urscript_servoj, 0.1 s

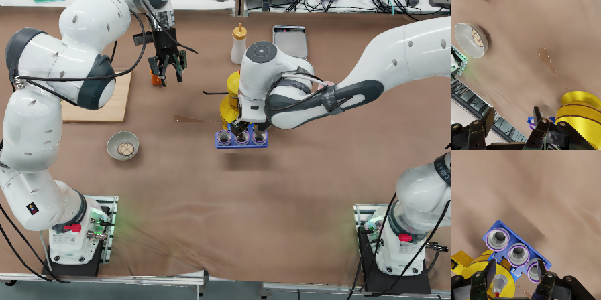R joints -10 17 73 -123 -21 128 -147, 258 -31 205, -2 3 -100, -69 72 4, 62. L joints -51 32 35 -92 -36 78 -60, 427 221 215, -64 -12 -76, 62 -66 -42, 60. Camera -285 17 1158, 44 2 -90, 3 -100 -1
servoj([-0.1667, 0.2982, 1.2815, -2.1523, -0.3713, 2.2418, -2.5726]) # right
rq_move(67) # right
servoj([-0.8955, 0.5556, 0.6136, -1.6128, -0.6351, 1.3697, -1.0518]) # left
rq_move(76) # left

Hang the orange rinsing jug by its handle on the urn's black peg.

servoj([-0.7042, 0.1931, 1.7534, -2.3120, -0.3343, 2.2678, -2.6313]) # right
rq_move(66) # right
servoj([-0.9496, 0.5193, 0.6364, -1.6753, -0.5442, 1.4897, -1.0021]) # left
